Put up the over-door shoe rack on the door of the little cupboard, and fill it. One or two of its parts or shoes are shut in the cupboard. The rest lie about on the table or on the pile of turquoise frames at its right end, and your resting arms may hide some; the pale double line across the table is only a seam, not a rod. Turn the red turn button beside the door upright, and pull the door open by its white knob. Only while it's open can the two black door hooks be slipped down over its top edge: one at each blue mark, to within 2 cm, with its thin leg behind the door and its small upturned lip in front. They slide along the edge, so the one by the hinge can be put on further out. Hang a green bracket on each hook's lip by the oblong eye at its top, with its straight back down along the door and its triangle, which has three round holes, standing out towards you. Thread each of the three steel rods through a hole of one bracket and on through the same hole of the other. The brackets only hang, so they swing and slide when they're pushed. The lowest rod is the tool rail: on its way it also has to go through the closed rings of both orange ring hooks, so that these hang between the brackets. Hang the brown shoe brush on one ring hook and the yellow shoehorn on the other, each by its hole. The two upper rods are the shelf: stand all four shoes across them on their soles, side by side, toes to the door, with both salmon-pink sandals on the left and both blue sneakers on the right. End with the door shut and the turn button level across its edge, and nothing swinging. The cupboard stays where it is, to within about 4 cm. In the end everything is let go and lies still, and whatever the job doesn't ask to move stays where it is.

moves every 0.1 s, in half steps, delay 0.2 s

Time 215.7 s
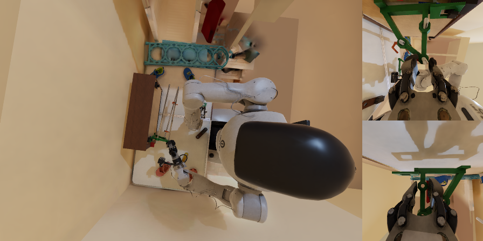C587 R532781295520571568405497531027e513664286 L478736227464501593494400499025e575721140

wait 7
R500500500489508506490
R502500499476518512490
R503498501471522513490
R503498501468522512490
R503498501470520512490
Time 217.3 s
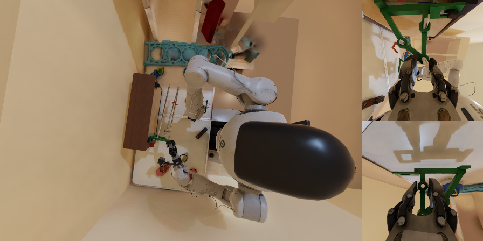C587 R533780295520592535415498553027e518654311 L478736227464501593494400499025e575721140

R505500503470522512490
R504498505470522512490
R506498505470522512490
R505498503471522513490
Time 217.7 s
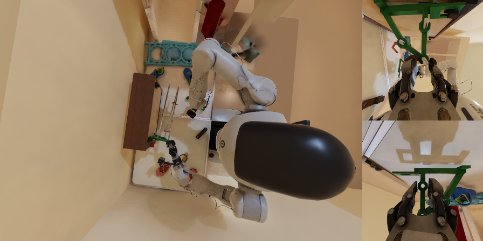C587 R533780295515598511424505565027e528651329 L478736227464501593494400499025e575721140

R505498503470522512490
R505498503470522512490e586508565
R502498506470522512490e590512560
R505496503469524510490
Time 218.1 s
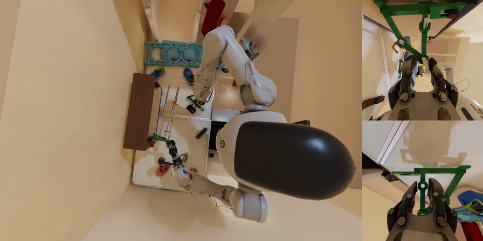C587 R534779295506599487434514574027e542650342 L478736227464501593494400499025e575721140

R500496506470524512490
R500496506470522512490
R501496508469522510490
R498492507469522510490
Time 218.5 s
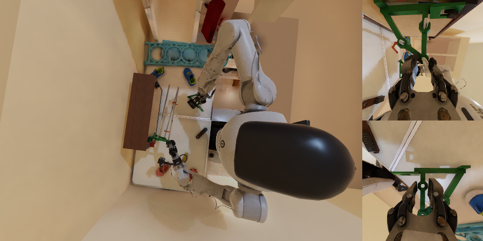C587 R534778295494593464444527579027e559653352 L478736227464501593494400499025e575721140

R498490507469522510490
R497484505469520508490
R495480506468518506490
R490476507469520501490e547520504
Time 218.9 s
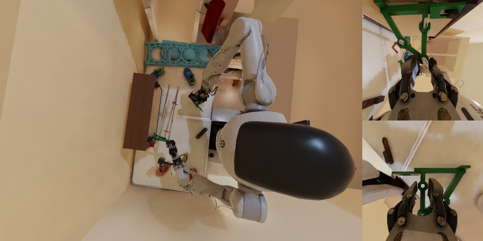C587 R534776295481581445454543578027e573656356 L478736227464501593494400499025e575721140

R488476510469520495490e539520502
R483480514468520493490
R482486516470522493490
R489494518472524490490
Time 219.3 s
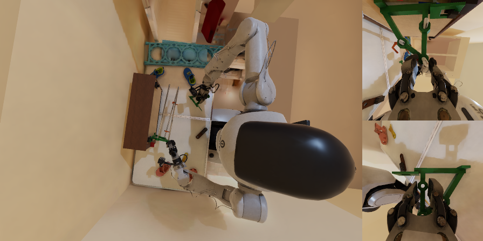C587 R532770296473565429464561571027e581660357 L478736227464501593494400499025e575721140

R490496516471522488490
R491498518472522486490
R493500517474522485490
R491500518475522487490
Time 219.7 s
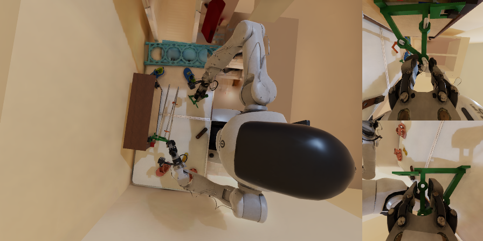C587 R528767299463550422480578559027e578662356 L478736227464501593494400499025e575721140

R488500516473522488490
R488500516472522486490e540538500
R492500515472522486490
R487492525470526486490e575540499
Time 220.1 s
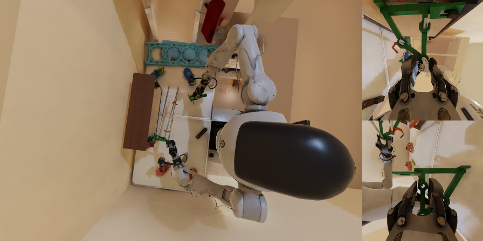C587 R524766302454538419496590544027e573666355 L478736227464501593494400499025e575721140

R486490530468528485490e563538495
R488488535465532484490e558536492
R491484538464536484490e552532492
R494476542462538485490e550520493
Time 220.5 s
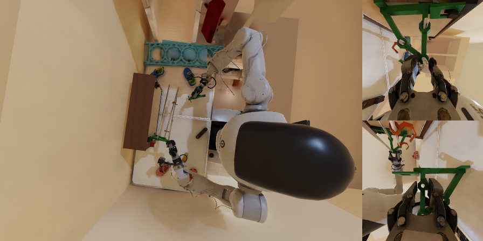C587 R521764303446528420508596528027e583673355 L478736227464501593494400499025e575721140

R498472540462536487490e544510494
R507454542468534493490
R516442539477532499490
R531414538488528508490
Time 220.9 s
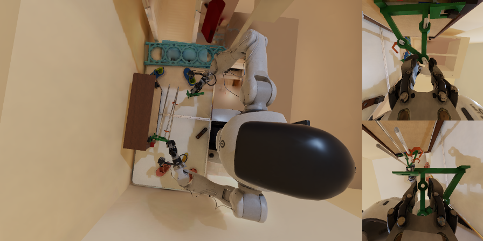C587 R518758310431514429518598502026e592676354 L478736227464501593494400499025e575721140

R542388547495526516490e634446474
R554360558503528524490e675440449
R552380563510524520490e658444448
R562364583519524521490e672434427
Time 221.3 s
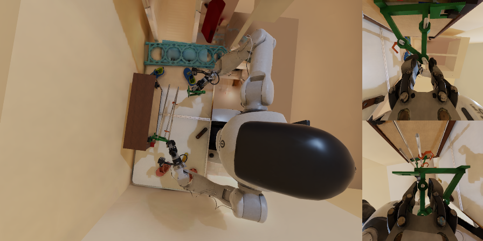C587 R520749312423504437514599490026e603674352 L478736227464501593494400499025e575721140

R553396574519518515490e628442441
R535438552515512508490e574456462
R514484519506504500490
R504500499
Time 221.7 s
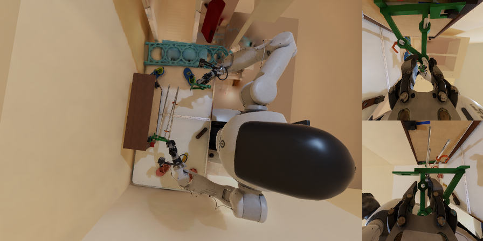C587 R526731320416499446502600495026e624669344 L478736227464501593494400499025e575721140

hold
hold
hold
hold
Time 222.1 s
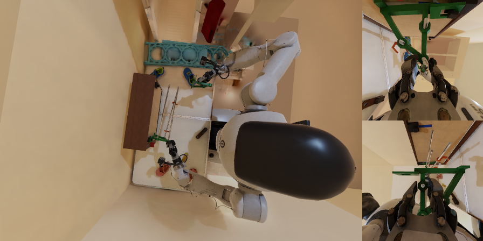C587 R527730322416500446502600496026e625668343 L478736227464501593494400499025e575721140

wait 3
R473506507
R443510514
R432510517e475548506
R432510517e480556498
R431504520
R434504517
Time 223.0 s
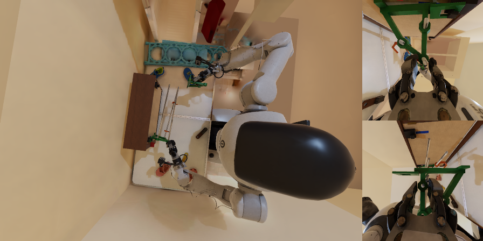C587 R518733324416501446504600496026e621672345 L478736227464501593494400499025e575721140

R459504511e484534497
R467504508e496540489
R466502511
R466502511
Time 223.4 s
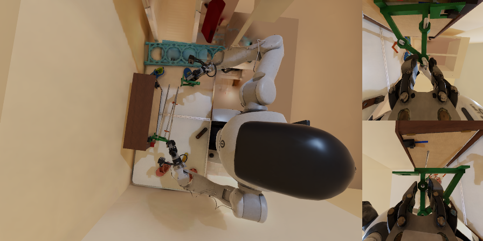C587 R508734326416501446503600496026e616679346 L478736227464501593494400499025e575721140

R473504508
R477502507e492524494
R481500506e497524490
R483498507
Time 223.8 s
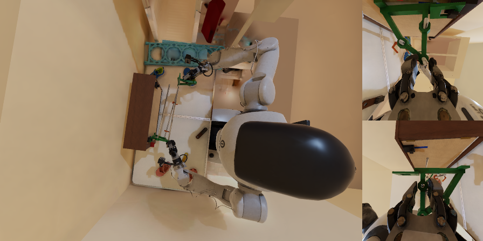C587 R502735327416500446503600496026e613683346 L478736227464501593494400499025e575721140

R483502505
R485504505
R487502504
R492500502
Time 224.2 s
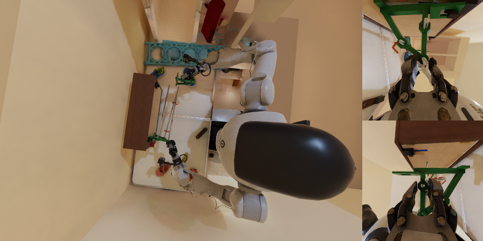C587 R499735328415500447502600496026e612686345 L478736227464501593494400499025e575721140

hold
hold
hold
hold
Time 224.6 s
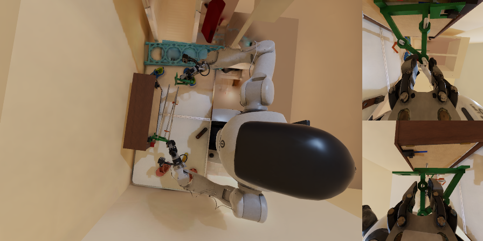C587 R498735328415500447502600496026e610688345 L478736227464501593494400499025e575721140

hold
R474508504
R454516506
R451512505
R461508504
R470506499
R475504495
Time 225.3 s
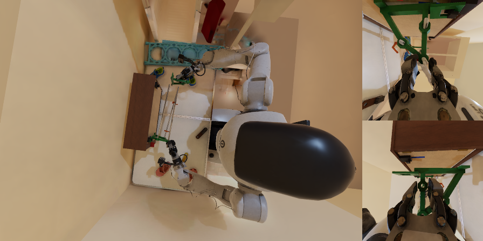C587 R490738329416500446503600497026e605692345 L478736227464501593494400499025e575721140

R479504492
R484502497
R492500494
R494500489
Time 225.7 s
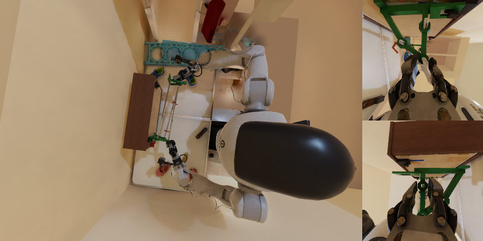C587 R486740328416500446502600497026e602696344 L478736227464501593494400499025e575721140

R498500488
R498498486
R498498486
R498500488
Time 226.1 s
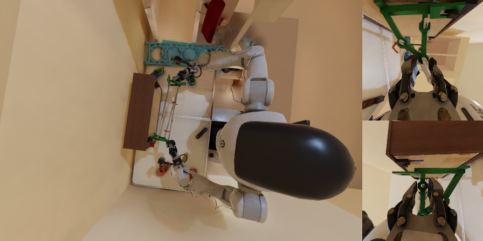C587 R485739327416500446502600497026e602696343 L478736227464501593494400499025e575721140

R500502494
hold
hold
hold
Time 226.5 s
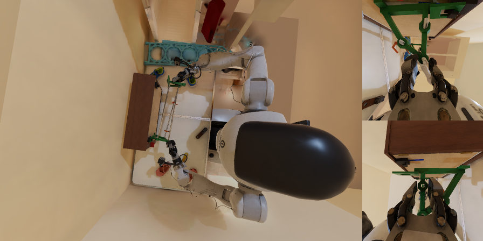C587 R484739325416500446502600497026e602696343 L478736227464501593494400499025e575721140

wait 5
R491500499
R485500498
R480498502
R482498504
R486498502
R486498502
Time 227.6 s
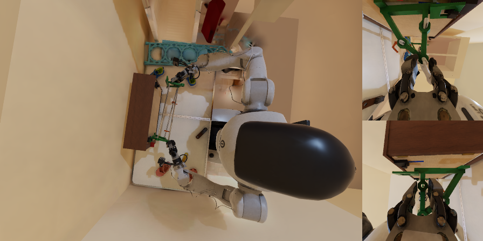C587 R482739325416500446502600496026e600698343 L478736227464501593494400499025e575721140

R484498503
R486498502
R492500502
hold
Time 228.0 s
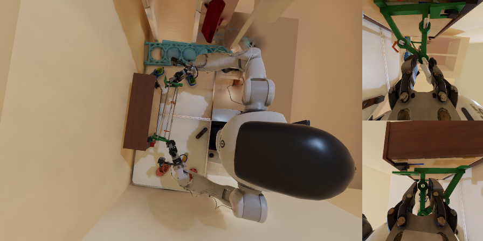C587 R479739325415500447502600496026e598699342 L478736227464501593494400499025e575721140

hold
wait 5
R498498494
R496498489
R497498490
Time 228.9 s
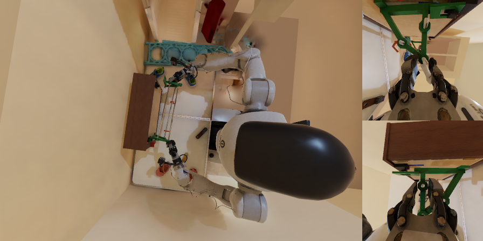C587 R478739325416500446502600497026e598700342 L478736227464501593494400499025e575721140

R496498489
R496498487
R496496489
R499498496
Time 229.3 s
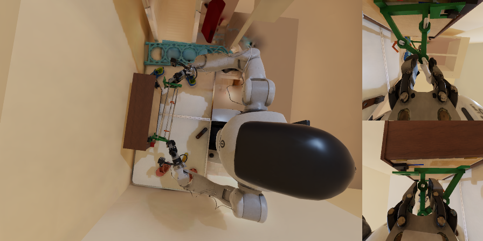C587 R478739323416500446502600497026e598700342 L478736227464501593494400499025e575721140

hold
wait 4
R493498498
R487498498
R487500500
